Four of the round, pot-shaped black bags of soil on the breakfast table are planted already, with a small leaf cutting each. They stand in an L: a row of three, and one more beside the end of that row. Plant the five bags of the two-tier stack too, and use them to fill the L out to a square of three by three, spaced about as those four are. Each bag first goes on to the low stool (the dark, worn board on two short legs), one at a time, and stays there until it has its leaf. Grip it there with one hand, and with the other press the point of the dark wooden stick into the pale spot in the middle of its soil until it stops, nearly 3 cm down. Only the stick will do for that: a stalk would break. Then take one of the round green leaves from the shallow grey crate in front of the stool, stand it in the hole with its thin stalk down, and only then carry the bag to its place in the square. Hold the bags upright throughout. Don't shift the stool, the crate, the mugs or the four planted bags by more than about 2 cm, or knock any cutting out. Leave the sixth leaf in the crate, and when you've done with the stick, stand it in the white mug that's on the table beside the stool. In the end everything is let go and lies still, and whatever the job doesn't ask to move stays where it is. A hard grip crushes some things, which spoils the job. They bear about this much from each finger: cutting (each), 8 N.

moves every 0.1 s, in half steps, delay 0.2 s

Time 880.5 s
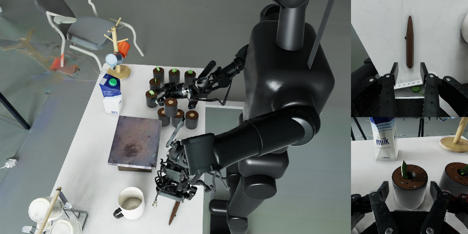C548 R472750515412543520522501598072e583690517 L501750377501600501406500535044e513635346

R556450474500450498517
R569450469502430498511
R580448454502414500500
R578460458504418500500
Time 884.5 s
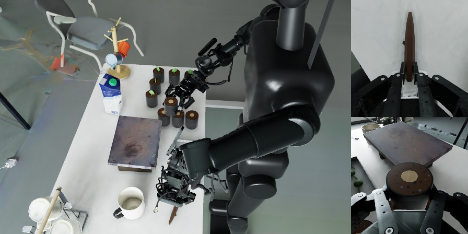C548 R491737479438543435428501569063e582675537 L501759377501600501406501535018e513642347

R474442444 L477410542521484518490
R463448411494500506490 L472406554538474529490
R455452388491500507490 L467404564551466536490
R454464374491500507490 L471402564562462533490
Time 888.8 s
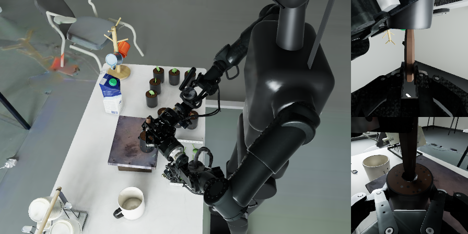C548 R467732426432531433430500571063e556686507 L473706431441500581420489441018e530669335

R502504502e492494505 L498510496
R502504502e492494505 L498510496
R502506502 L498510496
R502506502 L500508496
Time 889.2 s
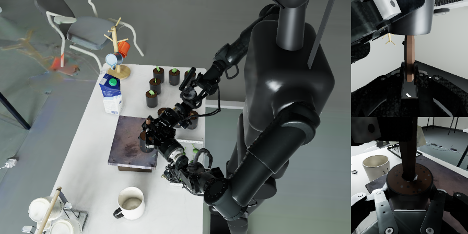C548 R467732426432531433430501571063e555686507 L473707431441500581420489441017e530670336

R502506502 L500508496
R502504502 L498508496
R502504502 L500506498
R502506502 L500506498
R502506502 L500506498
R502504502 L500506498
R502504502 L500506498
R502506502 L500506498
R502506502 L500506498
R502504502 L500506498
R502504502 L500506498
R502506502 L500506498
R502506502 L500490498
R502504502 L502476500
R502504502 L506444502
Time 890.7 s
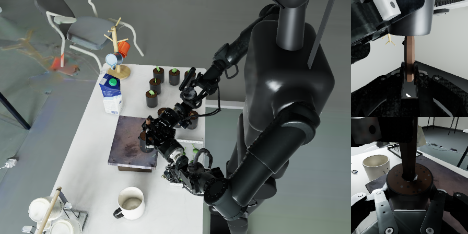C548 R467732426432531433430500571063e555685507 L473707431440500580420489441018e530669336

R502506502 L506416504
R502506502 L511428491500502504490
R502504502 L516454475498500504490
R502504502 L526494452482500501490
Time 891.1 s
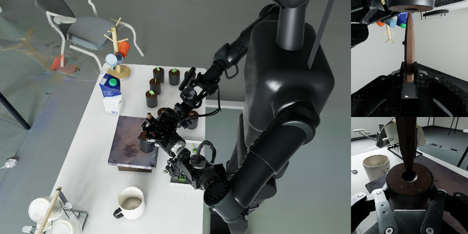C548 R467732425432531433430500571063e554685507 L474698431440503580420489441017e530664331

R502502502e489490507 L533520436468500499490
Re489490509 L537544419444502498490e535436443
R504502502 L539558413424506494490e532424448
L540564407414514491490
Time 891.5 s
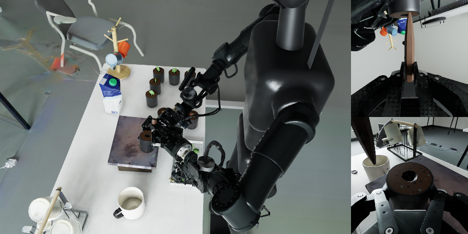C548 R467732426432532433430501571063e554685508 L480701421441519578420478444017e533655323

L539568409413522487490
L537572411415530481490
L535574416418536477490
L528578424424540474490
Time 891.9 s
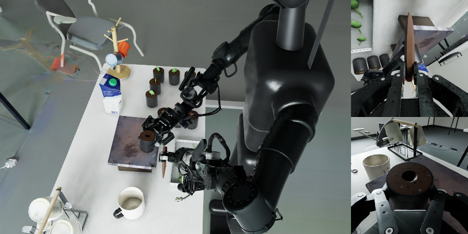C548 R467732426433532433430500571063e553684508 L490719401455570556411462476017e535641318

L525580438432542469490
Re490492503 L520582449446538468490
Re490492503 L517580463458534471490
L512582477476524480490e452524578
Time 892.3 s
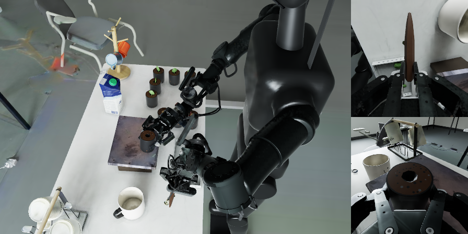C548 R467732426432532433430501571063e553684508 L498738383486598517403483519017e524637328

L507582491489514489490e469536562
L504570496494508496490
L506558506
L505540508
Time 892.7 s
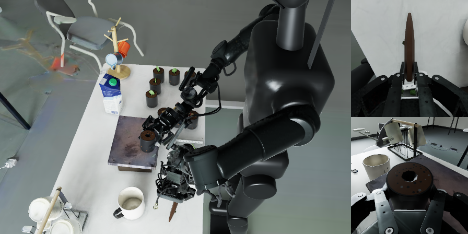C548 R467732426433532433430500571063e552683509 L500754377500600501406500533017e516642341

L503528508
L501514508
L502504506
L502500506
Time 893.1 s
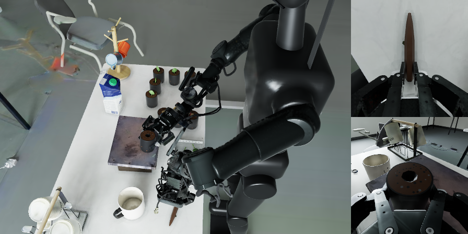C548 R467732426433532433430500571063e552683509 L501762377500600500406500534017e515648344

L502500506
L502500506
L502500506
L502498506
L502498504
hold
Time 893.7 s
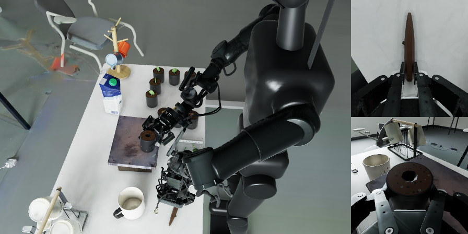C548 R467732426433532433430500571063e552683509 L501762377500600500406500534017e515649345

hold
hold
L498500502500500500522
L498498500500500500522
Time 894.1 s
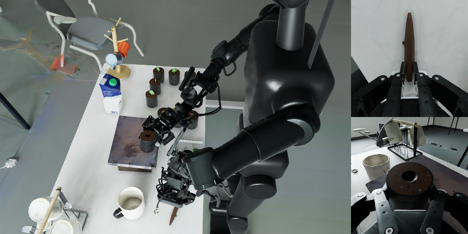C548 R467732426433532433430500571063e552683509 L501762378501600501406500534017e515649345

L498498500500500500516
L500498500
L500478498
L500458498
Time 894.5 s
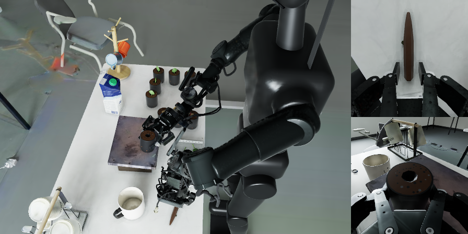C548 R467732426433532433430500571063e552683509 L501762378500600501406500535037e515648345

L497446508502508502500
L499446516502516502500e492448503
L502458528506540506500e489452515
L501470540507562511500
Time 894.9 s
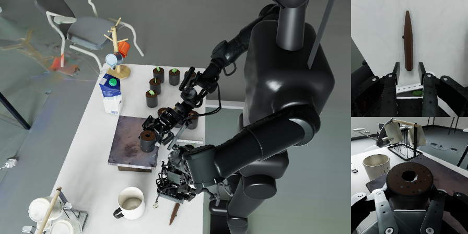C548 R467732426433532433430500571063e552683509 L501754379501600502408500539037e515642343

L506480547509580513500
L508484549511592517500
L510488549509596519500
L510490549509596519500
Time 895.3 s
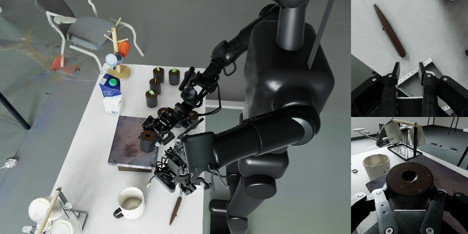C548 R467732426433532433430500571063e552683509 L502749387494599509437489577037e512635347

L510494549508596521500
L510496549508594523500
L512498551508594525500
L512500549508594527500
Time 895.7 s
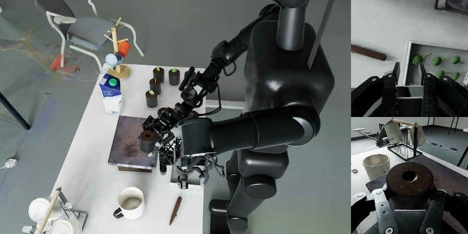C548 R467732426433532433430500571063e552683509 L503747397489597522505479598037e511631354

L512502549508594529500e495504534
L508504549510592531500e495510534
L506508549510586531500
L508514545510582531500
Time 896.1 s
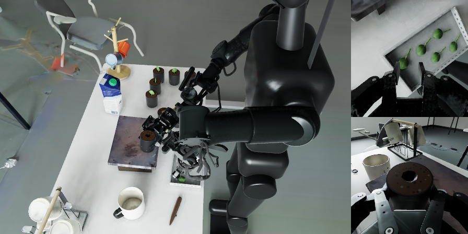C548 R467732426433532433430500571063e552683509 L505747407490593536571482568037e509630362

L508518545508564525500
L509522539507548519500
L508522531505528512500e500532504
L505522518502514506500e501532488
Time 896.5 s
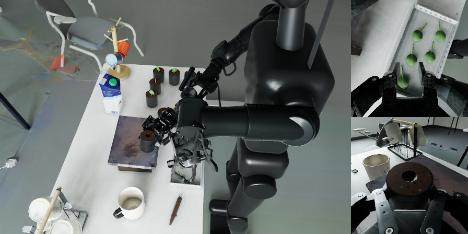C548 R467732426433532433430500571063e552683509 L506749417493588547598496521037e509634370

L501514508
L498506500
hold
hold
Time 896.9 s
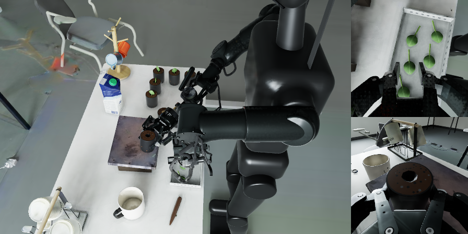C548 R467732426433532433430500571063e552683509 L507753420494587549599500511037e509639370

hold
L498514500
L498526500
L502534500
L504534500e505540484
L506528502e506536480
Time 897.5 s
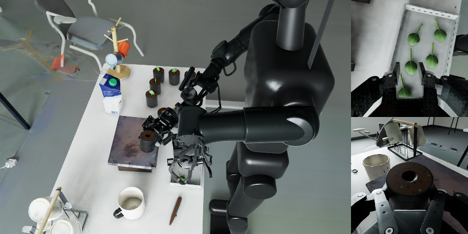C548 R467732426433532433430500571063e552683509 L506756420494587549599501511037e509641370

L502524500
L500514498
L502504500
L504500502500500500495
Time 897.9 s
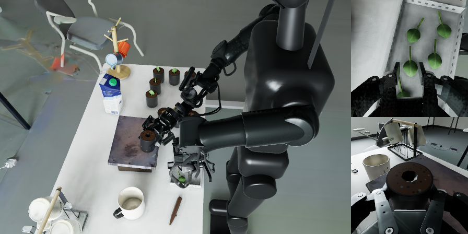C548 R467732426433532433430500571063e552683509 L506761420494587549599500511037e510647368

L502500502500500500495
L502500502500500498495
L502500502500500498495
L500500500500500500495
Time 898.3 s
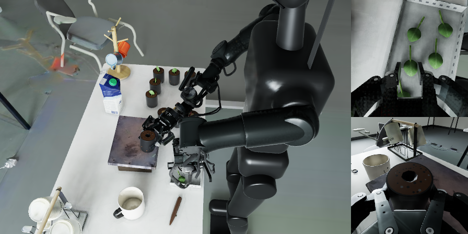C548 R467732426433532433430500571063e552683509 L506761420494587549599500511033e510648368

L500500500500500500495
hold
hold
hold
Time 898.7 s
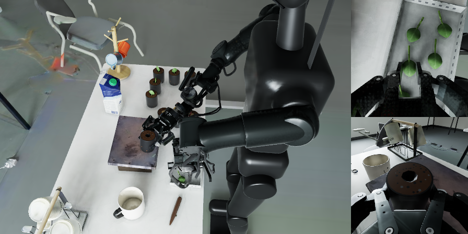C548 R467732426433532433430500571063e552683509 L506761420494587549599500511028e510647368

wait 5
L500486500
L500472500
L506458498500498500500
L512450497502496500500
L530450496505482492500e499470458
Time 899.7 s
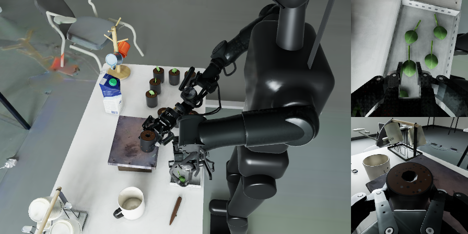C548 R467732426433532433430500571063e552683509 L507758420495587549599499511028e510645367

L543452495507468487500e502482446
L544448496512450477500
L536444497514436469500
L520440502519426463500
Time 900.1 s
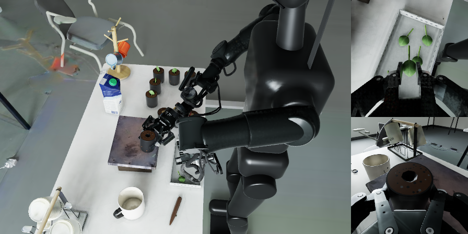C548 R467732426433532433430500571063e552683509 L514748420493586551596491528028e510639360

L510438503523422460500
L496436502525420458500
L488436501526418456500
L480438504528420456500
